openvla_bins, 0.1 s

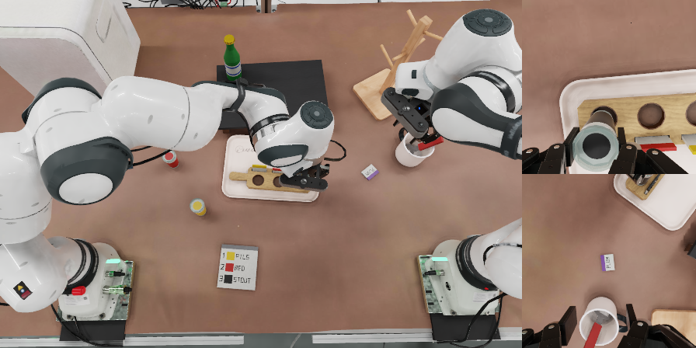R 370 -109 864, 1 35 94, -57 -77 29, 58. L 125 8 1025, 1 36 93, -99 -14 6, 44. Camera 1037, -2 -35 -94

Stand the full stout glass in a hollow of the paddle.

128 128 128 128 128 128 168 128 129 128 128 128 128 11
